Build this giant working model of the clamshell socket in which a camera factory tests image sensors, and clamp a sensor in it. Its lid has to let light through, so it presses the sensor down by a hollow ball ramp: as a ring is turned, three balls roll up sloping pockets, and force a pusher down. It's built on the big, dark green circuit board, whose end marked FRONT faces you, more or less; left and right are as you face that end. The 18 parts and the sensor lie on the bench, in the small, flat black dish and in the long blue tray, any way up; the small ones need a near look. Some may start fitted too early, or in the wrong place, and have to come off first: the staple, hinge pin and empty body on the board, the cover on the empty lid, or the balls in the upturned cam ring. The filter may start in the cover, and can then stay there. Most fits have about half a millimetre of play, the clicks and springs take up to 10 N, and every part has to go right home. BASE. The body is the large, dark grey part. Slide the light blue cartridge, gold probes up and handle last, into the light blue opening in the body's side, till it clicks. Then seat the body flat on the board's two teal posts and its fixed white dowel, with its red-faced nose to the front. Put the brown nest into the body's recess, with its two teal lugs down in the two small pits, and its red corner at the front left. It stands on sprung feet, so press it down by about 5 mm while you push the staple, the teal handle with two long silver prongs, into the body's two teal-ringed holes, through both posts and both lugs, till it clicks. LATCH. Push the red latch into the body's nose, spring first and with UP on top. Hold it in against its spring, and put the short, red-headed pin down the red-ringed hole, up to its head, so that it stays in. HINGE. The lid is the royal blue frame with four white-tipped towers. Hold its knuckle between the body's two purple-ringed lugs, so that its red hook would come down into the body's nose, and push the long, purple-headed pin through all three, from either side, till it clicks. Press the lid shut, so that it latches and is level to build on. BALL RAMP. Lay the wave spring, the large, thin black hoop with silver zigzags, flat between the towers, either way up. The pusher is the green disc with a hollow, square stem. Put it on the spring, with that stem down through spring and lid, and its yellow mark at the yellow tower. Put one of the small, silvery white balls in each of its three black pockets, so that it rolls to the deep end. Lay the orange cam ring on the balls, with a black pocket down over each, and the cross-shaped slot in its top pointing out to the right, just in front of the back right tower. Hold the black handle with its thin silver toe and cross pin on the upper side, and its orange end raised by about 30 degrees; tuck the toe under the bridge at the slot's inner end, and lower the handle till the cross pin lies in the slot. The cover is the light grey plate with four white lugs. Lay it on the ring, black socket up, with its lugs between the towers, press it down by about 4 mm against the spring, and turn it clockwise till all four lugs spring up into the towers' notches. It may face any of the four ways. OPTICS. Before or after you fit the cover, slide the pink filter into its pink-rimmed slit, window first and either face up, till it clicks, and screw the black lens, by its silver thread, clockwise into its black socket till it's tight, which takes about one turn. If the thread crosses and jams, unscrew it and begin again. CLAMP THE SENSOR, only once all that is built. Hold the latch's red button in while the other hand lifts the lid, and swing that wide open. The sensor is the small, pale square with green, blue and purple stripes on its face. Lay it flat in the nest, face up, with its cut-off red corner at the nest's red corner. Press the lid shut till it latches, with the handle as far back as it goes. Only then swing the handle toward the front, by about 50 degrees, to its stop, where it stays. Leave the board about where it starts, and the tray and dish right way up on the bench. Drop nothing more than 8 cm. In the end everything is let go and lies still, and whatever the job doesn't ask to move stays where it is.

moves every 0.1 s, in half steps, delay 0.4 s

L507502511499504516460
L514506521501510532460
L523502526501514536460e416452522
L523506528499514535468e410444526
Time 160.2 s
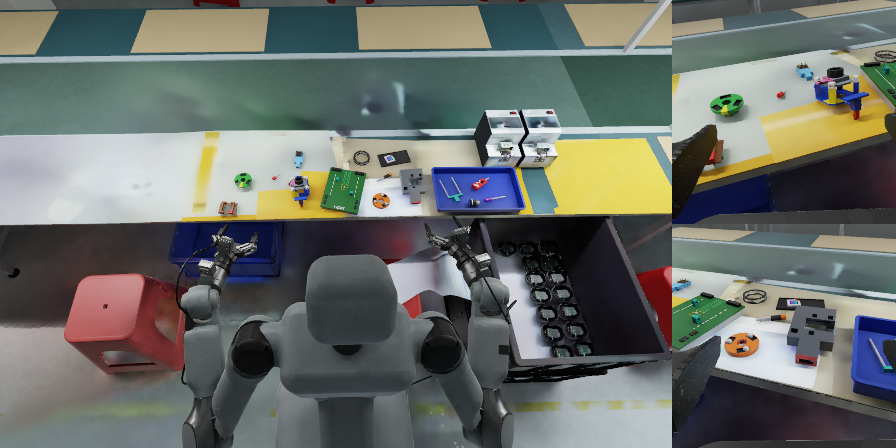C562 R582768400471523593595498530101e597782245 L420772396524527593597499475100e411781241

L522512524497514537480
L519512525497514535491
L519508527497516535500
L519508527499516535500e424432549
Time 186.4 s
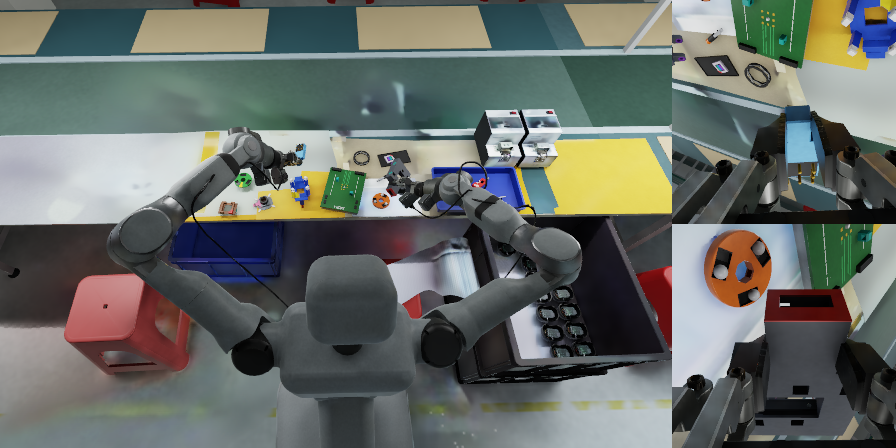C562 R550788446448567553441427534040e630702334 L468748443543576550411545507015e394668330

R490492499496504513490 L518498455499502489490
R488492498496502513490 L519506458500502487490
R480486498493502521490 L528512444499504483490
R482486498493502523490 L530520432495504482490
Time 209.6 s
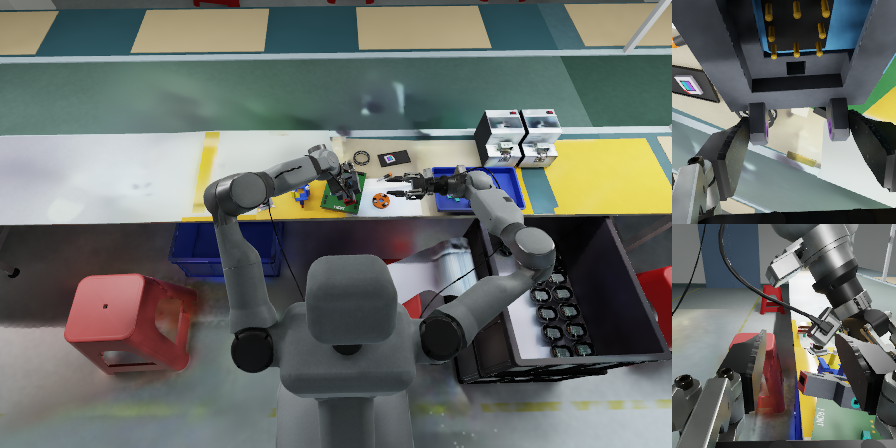C562 R539753422400500498498498600048e627721343 L506787464523581554408536485062e436679366

L514508528518520522490e515526513
L503508516510512514490e489532513
L507508511505508510490
L507504517508510513490
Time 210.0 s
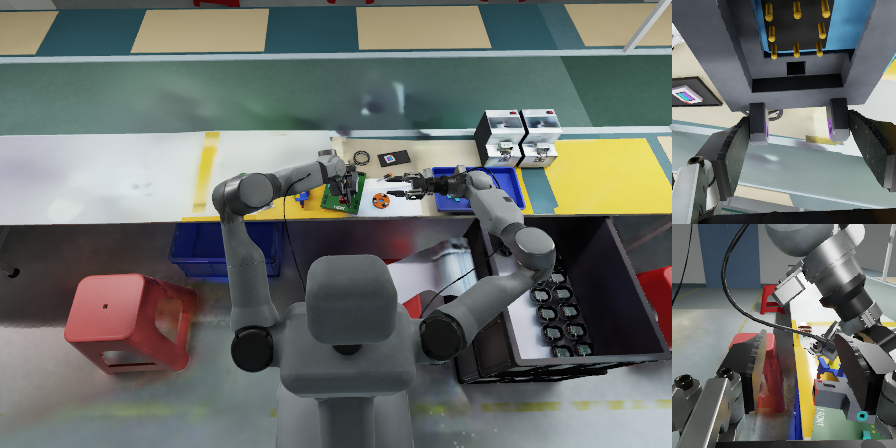C562 R539753422400500498498498600048e627721343 L508789469519576562402520505062e439683368

L508504515510512514490e499526510
L501506511507508511490e484532512
L501512503
L504512501
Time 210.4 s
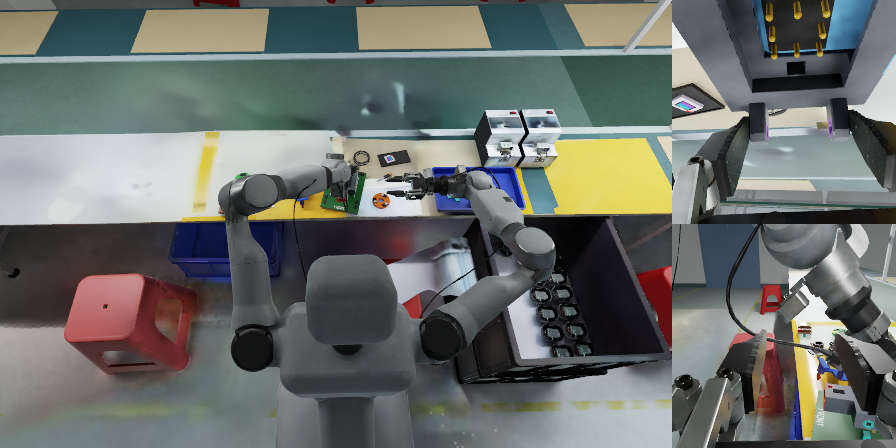C562 R539753422400500498498498600048e627721343 L510790473516573567402507516062e441687370

L499514502e483530507
L499510502e477534507
L501506498
hold
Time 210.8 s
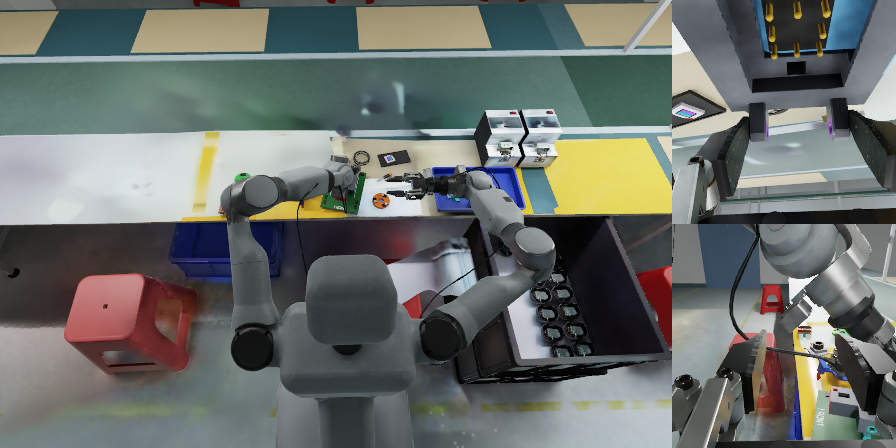C562 R539753422400500498498498600048e627721343 L510792475515571569402501521062e440691372

hold
hold
hold
hold
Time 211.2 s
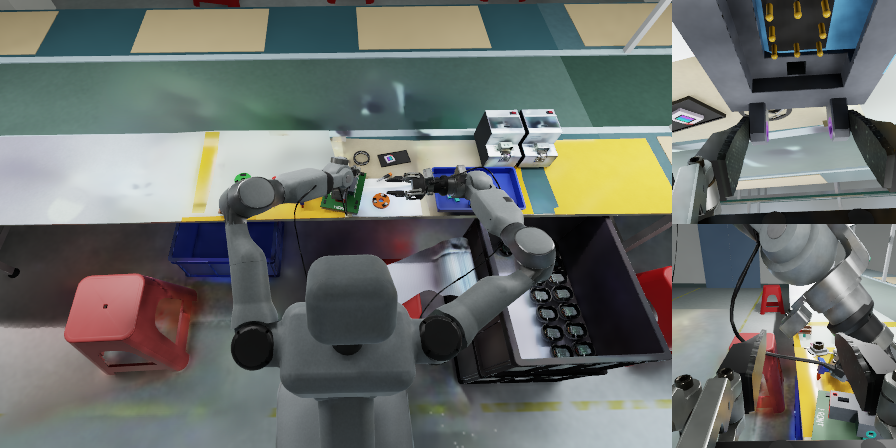C562 R539754422400500498498498600048e627721343 L511794475516571569402501521062e438696373

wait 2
L496504499
L495508496
L497508495
L500508494e491514503
L499508497e488520505
L504510495
L506510495
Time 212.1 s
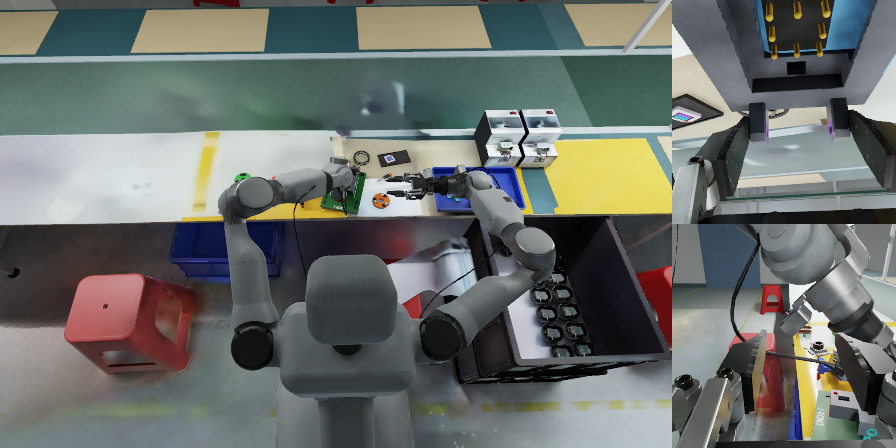C562 R539754422400500498498498600048e627721343 L510794475515570569402501521062e437696373

L503508499
L501510496e486528504
L501512496e484532505
L502520494
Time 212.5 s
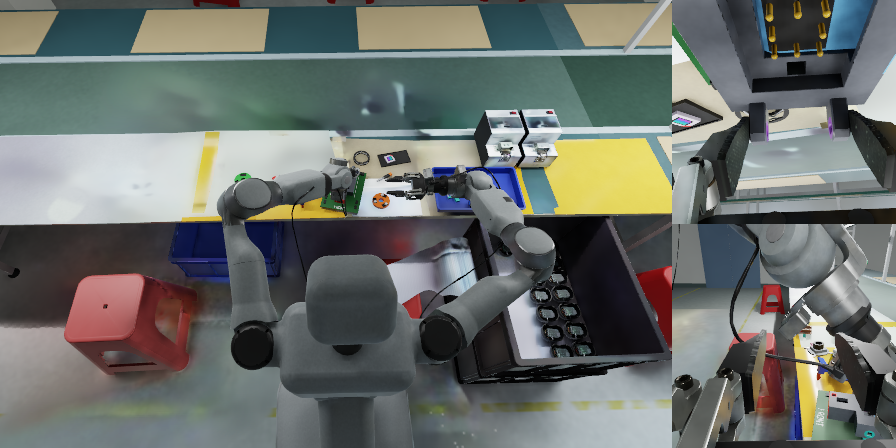C562 R539754422400500498498498600048e627721343 L510795475515571569402501521062e435698373

L502524494
L502526492
L503532490e494532505
L502534486e490536505
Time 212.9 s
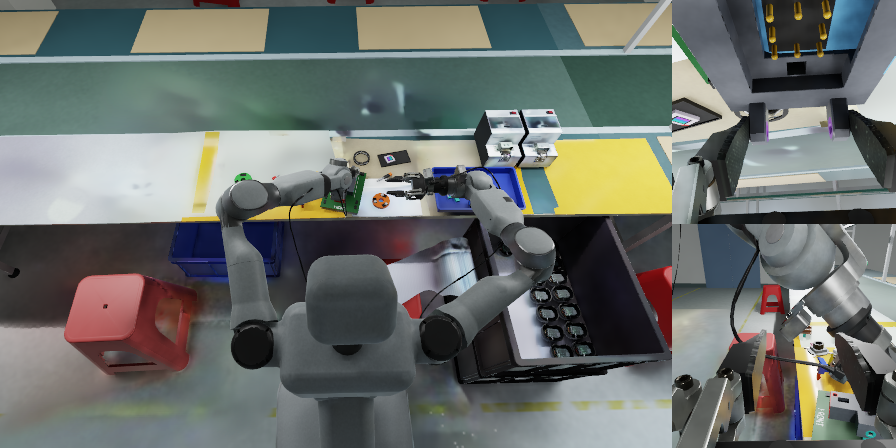C562 R539754422400500498498498600048e627721343 L510795475515570570402501521062e434702374

L500500500500500500490
L500500500
hold
hold
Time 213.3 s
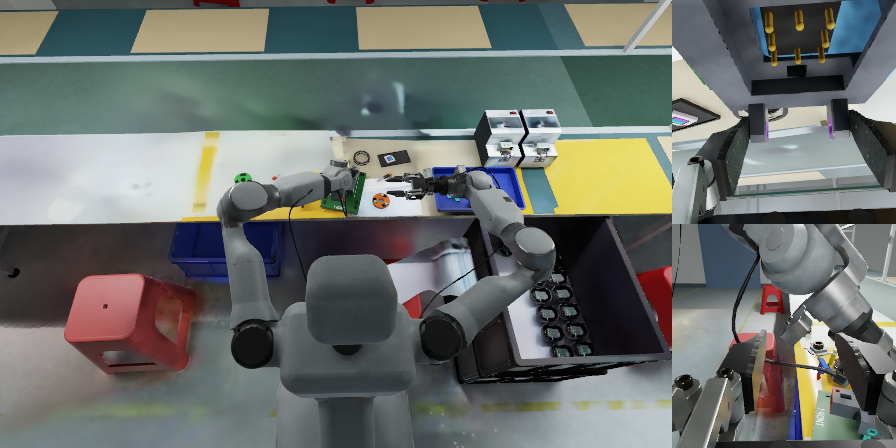C562 R539754422400500498498498600048e627721343 L510796476515569571402500521062e433704374

L503504499
L503504499
L503504499
L501506498
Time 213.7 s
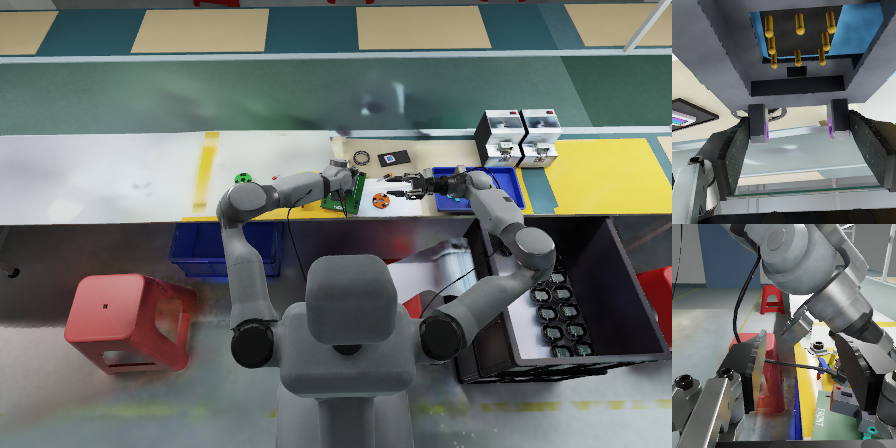C562 R539754422400500498498498600048e627721343 L509796476515569571402500521062e432706374

L502500494507500498490
L504496489514498496490e478518497
L503496484514500496490e471522497
L507496483514500494490
L505494489509500497490
L503504490
L498504499
L497504501
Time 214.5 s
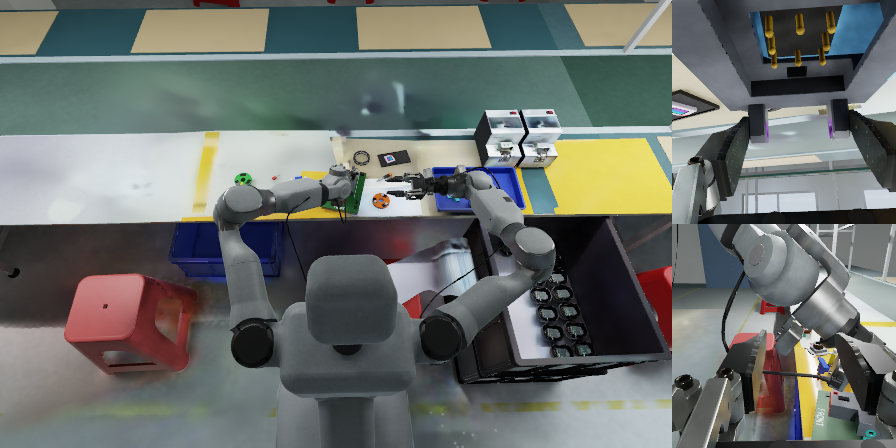C562 R539754422400500498498498600048e627721343 L510794475516561578402500520062e429708374

L498506499e492520500
L498508499e490524499
L496512499
L497512497
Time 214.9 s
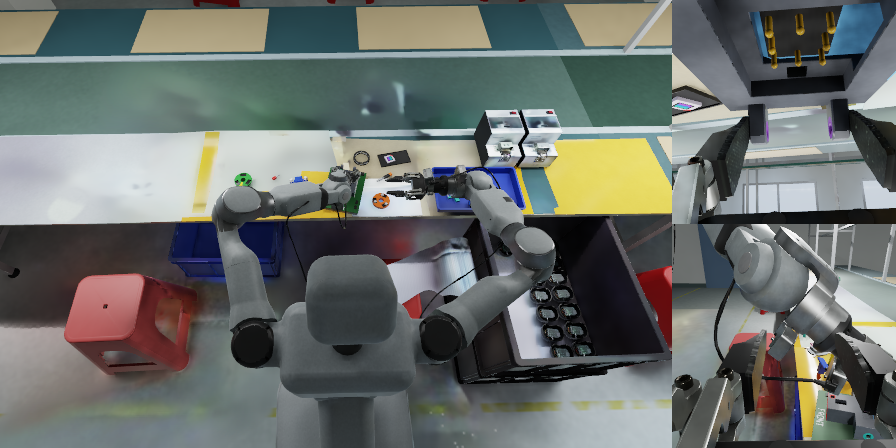C562 R539754422400500498498498600048e627721343 L511794474517559579402501520062e428709374

L497514497
L497520497
L497524497
L497530495
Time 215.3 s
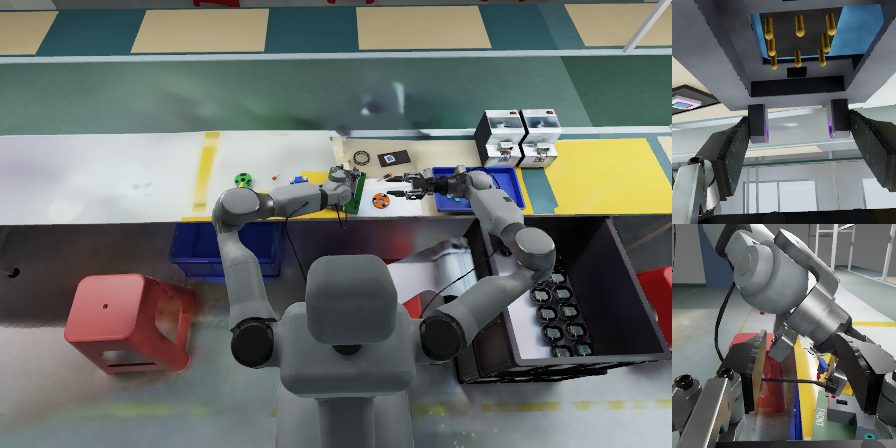C562 R539754422400500498498498600048e627721343 L511795474517558579402500520062e427712374

L496534492e496530501
L495536488e492530500
L500500500500500500490
L500500500
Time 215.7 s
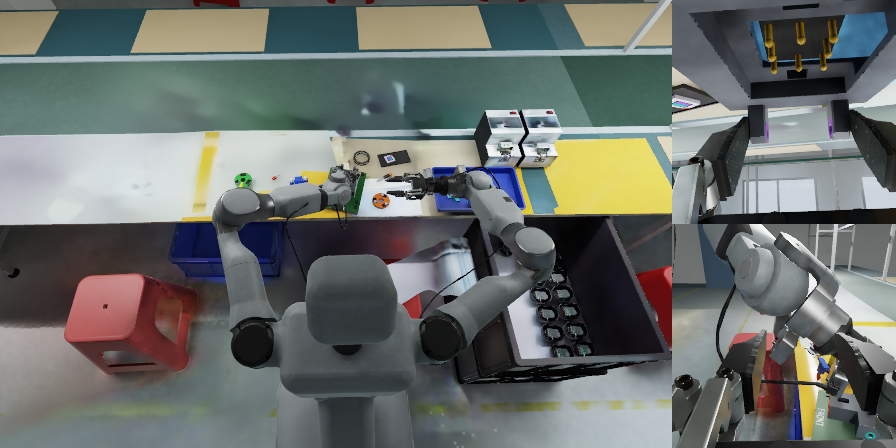C562 R539754422400500498498498600048e627721343 L511795475517558580402501520062e427713374

hold
hold
L499506497
L499510496
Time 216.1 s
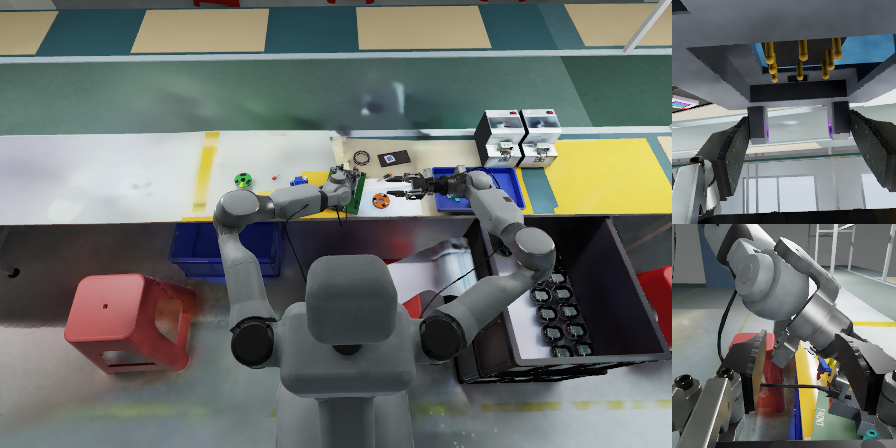C562 R539754422400500498498498600048e627721343 L511796476517557581402500520062e427715374

L497512495
L498514493
L497518491498498499490
L495522488496498501490e494520498
L494526486493498502490e494520498
L494528486492498500490
L494534486494498500490
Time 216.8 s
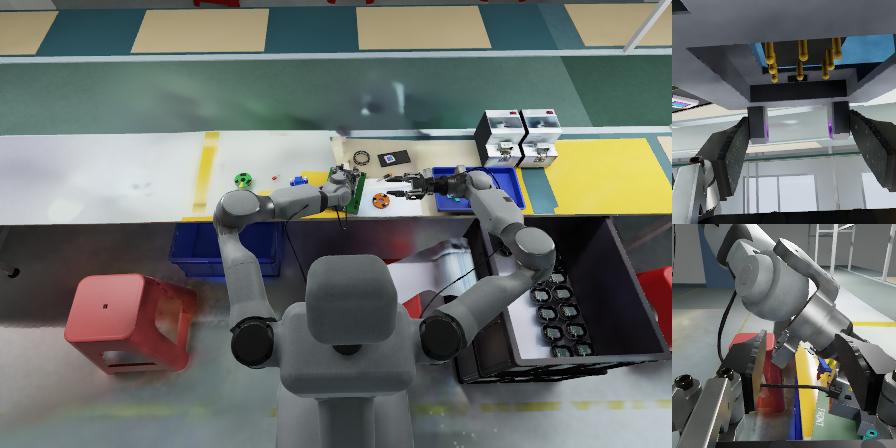C562 R539754422400500498498498600048e627721343 L511796476517556581402500520062e427716374

L493538483493498502490
L493540481493500502490
L500500500500500500490
hold
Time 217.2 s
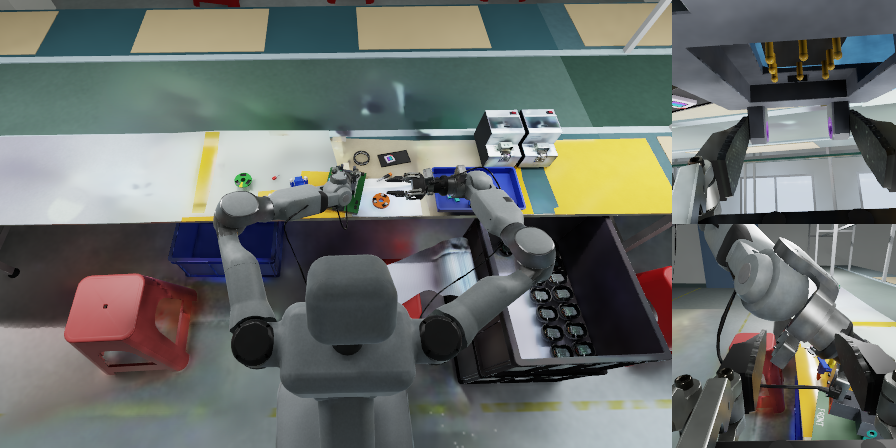C562 R539754422400500498498498600048e627721343 L511796476516556581402500519062e426717374

L499504497
L499504497
L499508497
L499510496
L498514493
L498516493
L497520491497500501490
L495524488495500503490
L494528486492498504490
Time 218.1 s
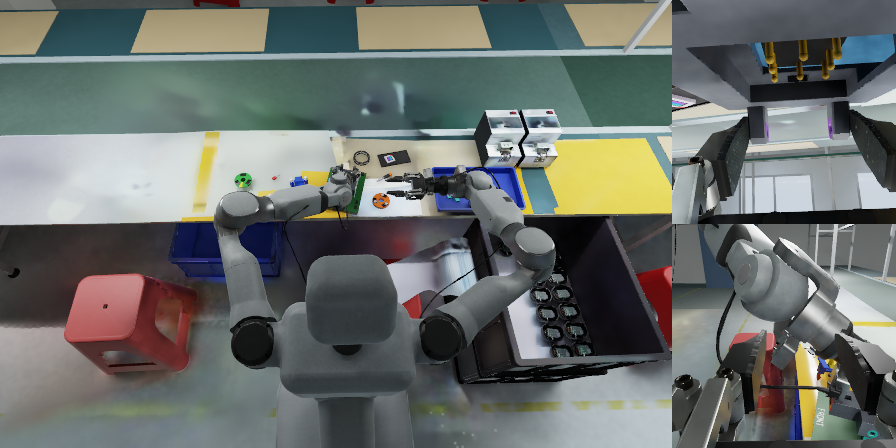C562 R539754422400500498498498600048e627721343 L511796476516556581402500519062e426717374

L493530483491498503490
L493536481491500503490
L494542479493500502490
L493546477493500502490e494524498
L493552477493500502490e494526498
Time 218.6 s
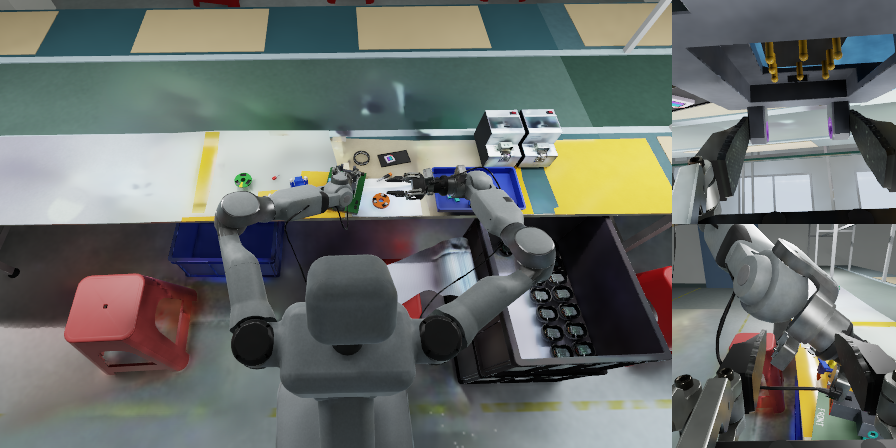C562 R539754422400500498498498600048e627721343 L511796476515556581402500518062e427717374

L493552477491500501490
L500500500500500500490
L500500500
hold
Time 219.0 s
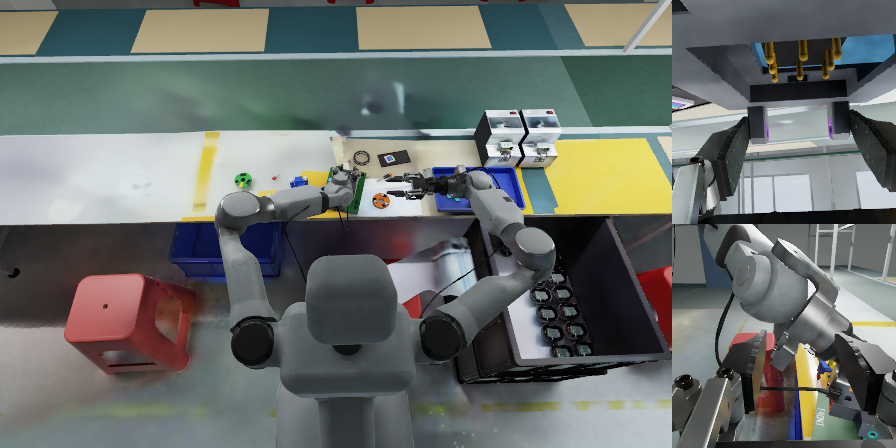C562 R539754422400500498498498600048e627721343 L511796476515556582402499518062e427718374

hold
L500502500
L499504497
L499508496
L499510496
L499512491494500500490
L498514487487500502490
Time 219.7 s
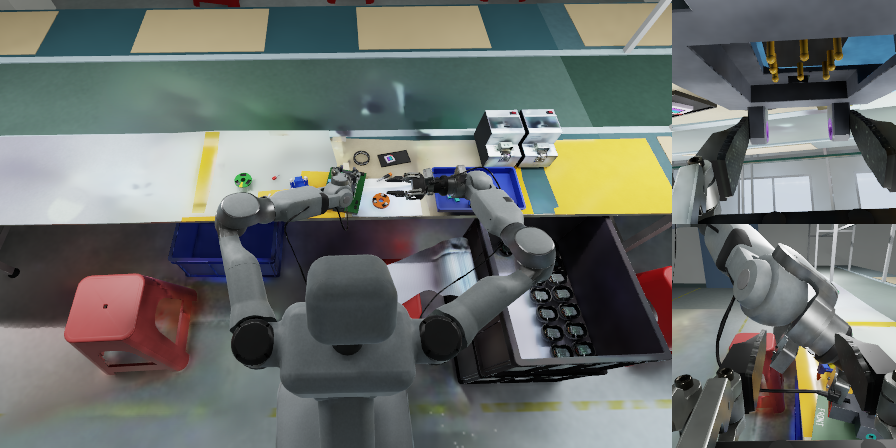C562 R539754422400500498498498600048e627721343 L510797476514556581402499518062e426719374

L498518487489500501490
L497524484
L497530482
L498536480
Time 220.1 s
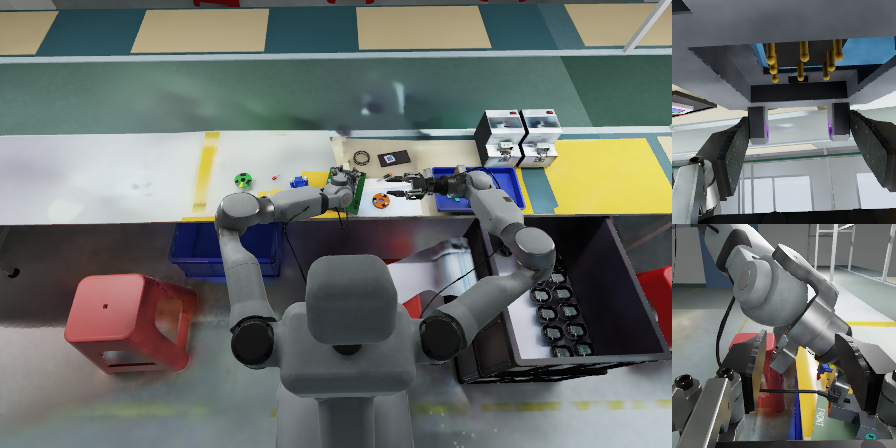C562 R539754422400500498498498600048e627721343 L510797476515557581402500518062e426719374

L496542480
L495546475495500503490
L495544475493500502490
L497544476491500501490
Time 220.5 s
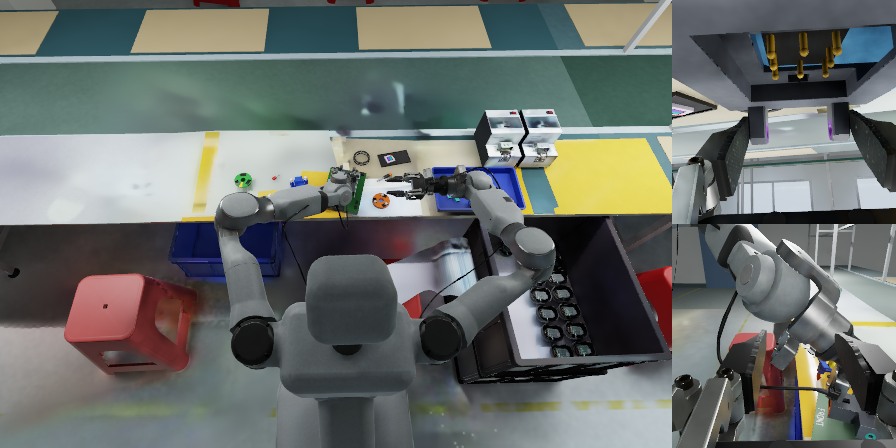C562 R539754422400500498498498600048e627721343 L510797475515558580402500518062e426719374

L496536480491500501490
L497528482491500501490
L498522487491500501490
L499516489493500502490
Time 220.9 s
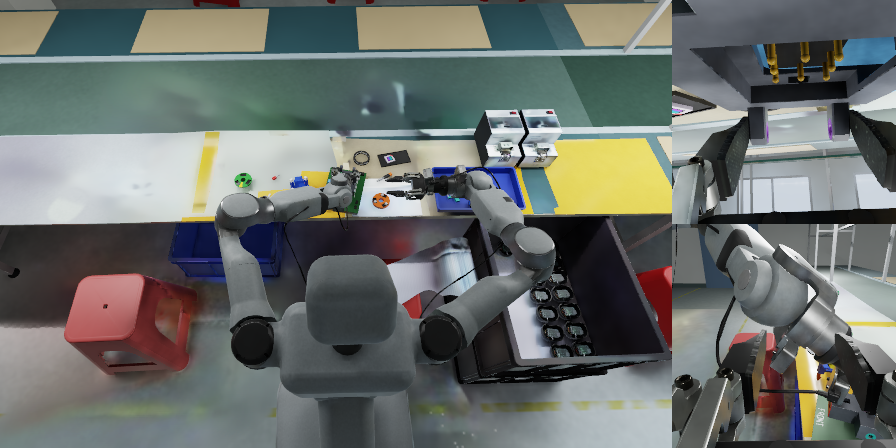C562 R539754422400500498498498600048e627721343 L510798476515557581402500518062e426720374

L499508491493500502490
L499508491495500503490
L498508493
L498508493
L498508493
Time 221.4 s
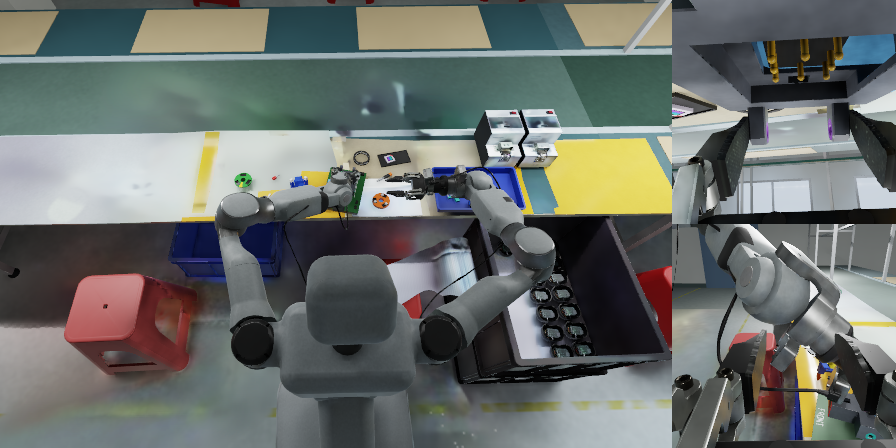C562 R539754422400500498498498600048e627721343 L510798476515558580402500518062e426719374

L498508493
L498508493
L498508493
L498508493
L498508493
L499512491
L499514489
L497518489
L498520487
L498514487
L498508487
L498516485
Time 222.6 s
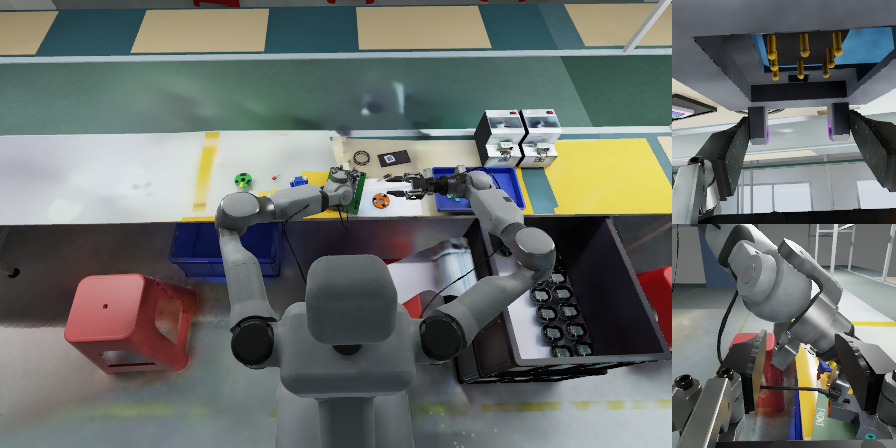C562 R539754422400500498498498600048e627721343 L510798475514559580402500518062e427719374

L499522483
L497528482
L496534480
L496540478493500502490
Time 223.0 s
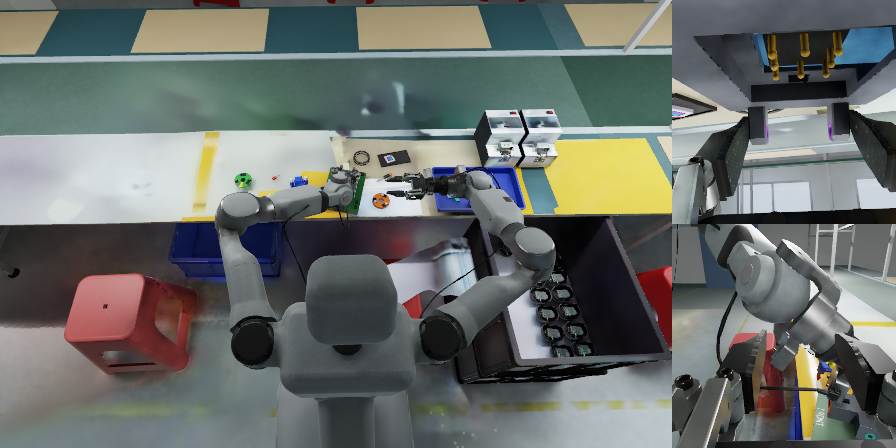C562 R539754422400500498498498600048e627721343 L510798475514559580402500518062e426719374

L495546475493500502490
L496552474493500502490
L494556471491500501490
L494554471491500503490
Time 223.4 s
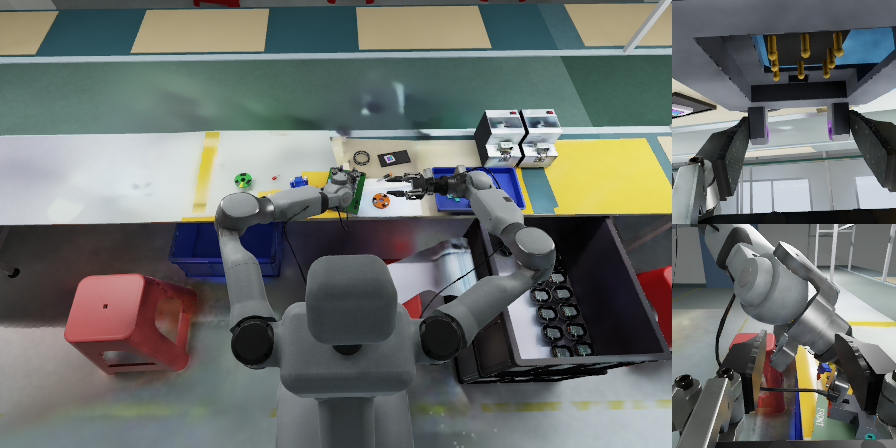C562 R539754422400500498498498600048e627721343 L510798475514558581402500518062e426719374

L500500500500500500490
hold
L499506497
L499506497
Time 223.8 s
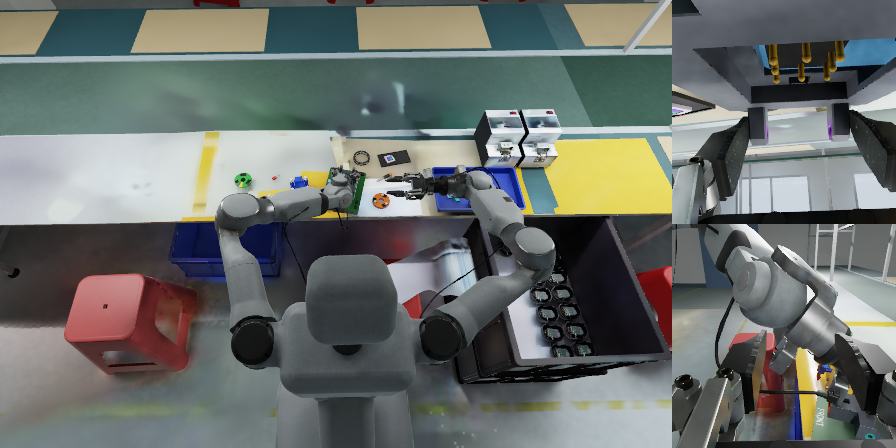C562 R539754422400500498498498600048e627721343 L510798475514556581401500517062e426720374

L498508493497500501490
L499512489495498503490
L498514487492498504490
L498516485490498505490
L497522482492500504490
L498528480
L498534479
L497540476
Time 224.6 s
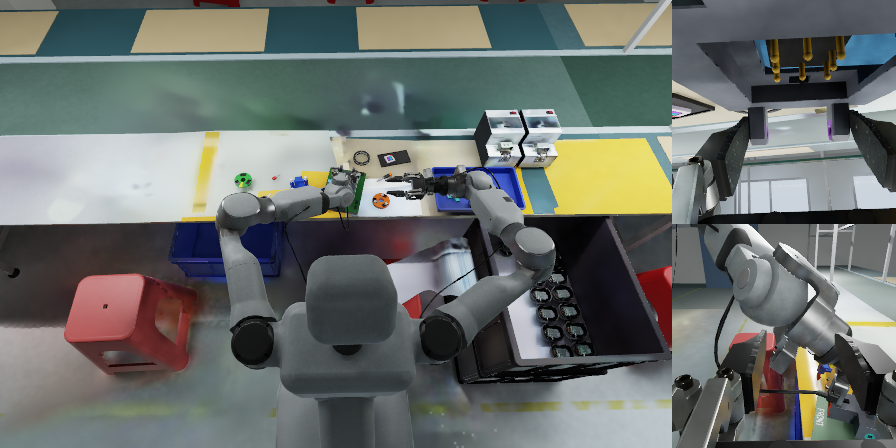C562 R539754422400500498498498600048e627721343 L510798475513558580401499516062e427719374

L495546475494500500490
L496552472493500502490
L495558469491500501490
L494564467491500501490
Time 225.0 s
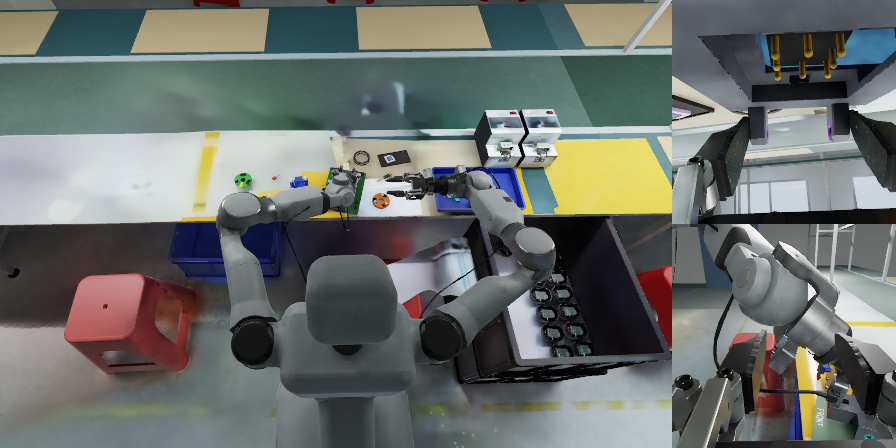C562 R539754422400500498498498600048e627721343 L510798475512558581401498516062e427719374

L494562467491500503490
L493560468489500503490
L494552471489500503490
L495546475489500503490
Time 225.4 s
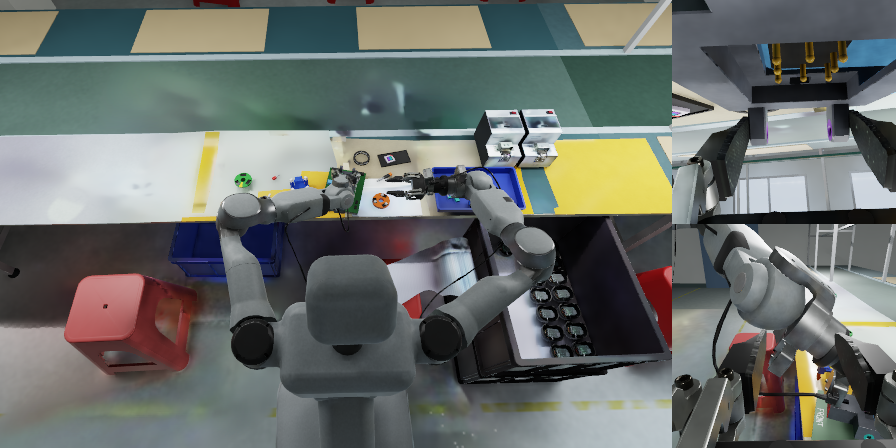C562 R539754422400500498498498600048e627721343 L510798475513556582401499516062e427720374

L496538478489500503490
L497532482489500503490
L497524484489502503490
L498518487491500503490
L499512491493500502490
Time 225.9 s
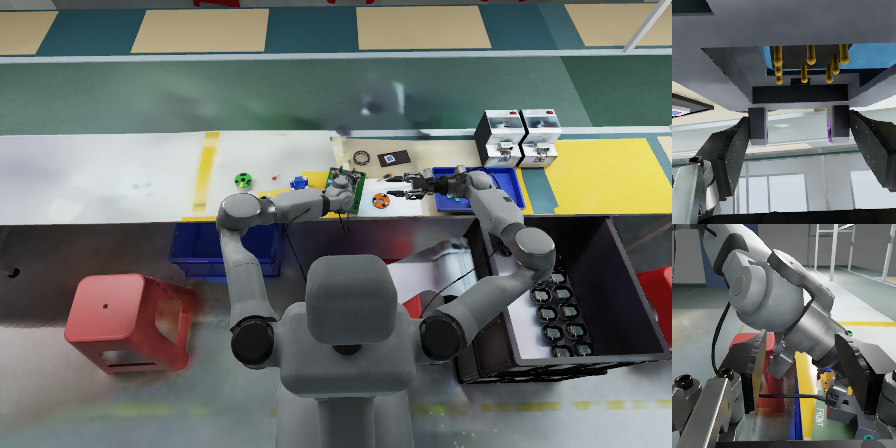C562 R539754422400500498498498600048e627721343 L510798475512556582401499516062e427720374

L499508491
L499510491
L499510491
L499510491
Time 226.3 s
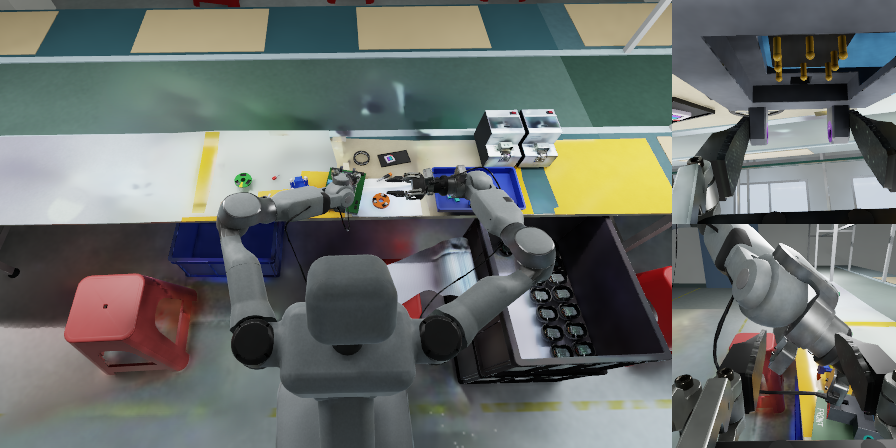C562 R539754422400500498498498600048e627721343 L510799475512558580401499516062e427719374

L499510491
L498510493
L498510493
L499510491
L499510491
L499508491501500498490
L497506491506500495490
L497504489506500494490
L497504489506500494490
L497504491506500494490
